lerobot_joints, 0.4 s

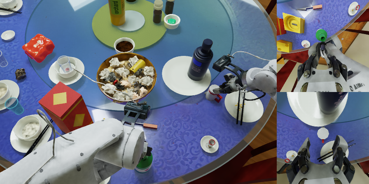R joints -136 48 110 -74 32 -24 38, 573 -359 115, 45 27 -85, 51 -86 -1, 75. L joints -51 -55 24 -116 -60 37 -54, 331 38 250, 21 -24 -95, -45 -89 13, 12. Camera 137 77 900, 51 -9 -85, -18 -98 0
{"right_j1.pos": -136.4, "right_j2.pos": 47.8, "right_j3.pos": 109.8, "right_j4.pos": -73.9, "right_j5.pos": 31.8, "right_j6.pos": -23.6, "right_j7.pos": 37.8, "right_grip.pos": 59, "left_j1.pos": -51.0, "left_j2.pos": -55.3, "left_j3.pos": 23.6, "left_j4.pos": -116.0, "left_j5.pos": -60.2, "left_j6.pos": 36.8, "left_j7.pos": -53.6, "left_grip.pos": 9}

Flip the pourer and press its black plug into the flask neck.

{"right_j1.pos": -136.6, "right_j2.pos": 47.9, "right_j3.pos": 109.8, "right_j4.pos": -73.5, "right_j5.pos": 31.8, "right_j6.pos": -23.8, "right_j7.pos": 37.8, "right_grip.pos": 60, "left_j1.pos": -53.4, "left_j2.pos": -61.9, "left_j3.pos": 24.1, "left_j4.pos": -113.8, "left_j5.pos": -57.0, "left_j6.pos": 36.6, "left_j7.pos": -58.5, "left_grip.pos": 0}
